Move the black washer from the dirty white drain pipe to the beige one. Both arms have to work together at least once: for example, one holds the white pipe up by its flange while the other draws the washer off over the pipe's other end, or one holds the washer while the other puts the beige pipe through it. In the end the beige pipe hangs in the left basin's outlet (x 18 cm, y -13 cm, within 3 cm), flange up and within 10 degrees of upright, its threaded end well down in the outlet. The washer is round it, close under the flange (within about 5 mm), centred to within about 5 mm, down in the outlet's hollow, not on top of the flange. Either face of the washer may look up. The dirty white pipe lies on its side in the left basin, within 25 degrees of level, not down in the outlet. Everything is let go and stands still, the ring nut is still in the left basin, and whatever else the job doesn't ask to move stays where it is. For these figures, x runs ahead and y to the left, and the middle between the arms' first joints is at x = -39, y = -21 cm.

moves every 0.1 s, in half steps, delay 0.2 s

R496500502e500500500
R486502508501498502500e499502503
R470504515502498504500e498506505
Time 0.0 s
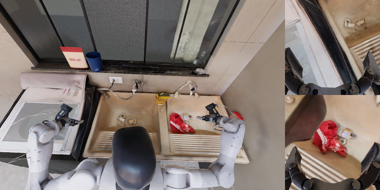C550 R628719389460558571588503548127e622714280 L384704370532558575591504458126e364716261

R451506523501496506500e498510510
R434508529501494508500e497512512
R418506536502492510500e496512515
R403506538502490510500e495512519
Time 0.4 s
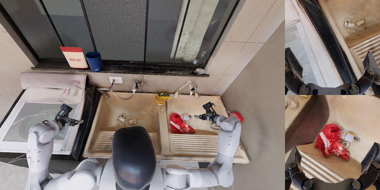C550 R621719392456556570587506549127e622715281 L384704370532558575591504458126e364716261

R388504538504490509500e494514522
R374502537505488511500e493514525
R360500535505486511500e493510529
R350498531506486508500e491506534
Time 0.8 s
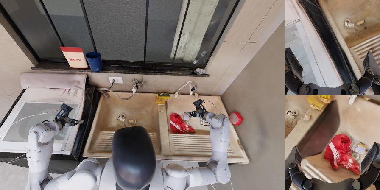C550 R601720401448550569583512554127e621717286 L384704370532558575591504458126e364716261

R340494524507484506500e490504537
R335492513507482506500e490500542
R333490503507482506500e490494542
R332492491506484504500e490490542
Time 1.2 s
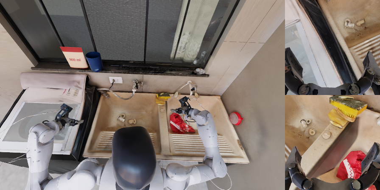C550 R570719407439543566577515562127e619719292 L384704370532558575591504458126e364716261

R336494480507484501500e489486540
R342496469509482500500e489482540
R353500459510482498500e488478538
R365506452509484496500e489474535
